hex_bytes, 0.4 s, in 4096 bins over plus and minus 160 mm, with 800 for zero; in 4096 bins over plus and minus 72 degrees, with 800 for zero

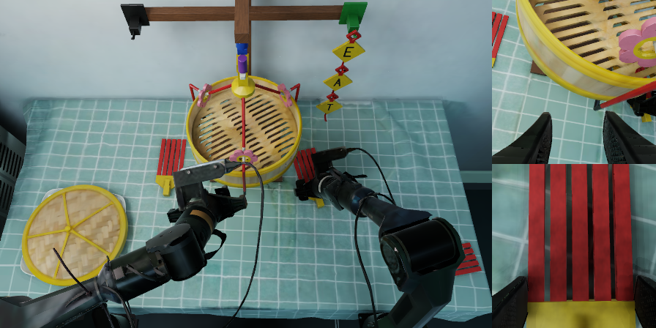R 173 933 363, -9 90 42, 98 0 21, 70. L -69 672 242, 13 75 65, 96 -25 10, 34. Camera 949, -1 91 41, 100 1 0

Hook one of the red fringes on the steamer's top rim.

80A7715D38427CD9776684AE8FC6DA71C7CF885A85
